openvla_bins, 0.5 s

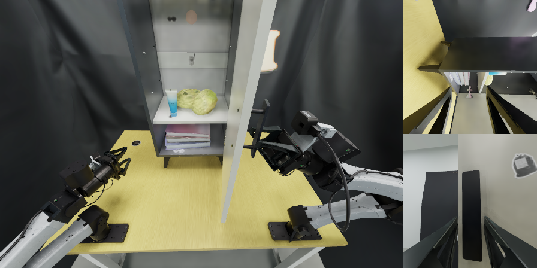R 127 10 340, -86 -38 -34, -4 -61 79, 47. L -322 90 649, 36 -53 77, 2 -82 -58, 60. Camera 723, 0 -79 -61

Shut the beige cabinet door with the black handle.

126 124 130 127 133 134 0 128 128 128 128 128 128 157
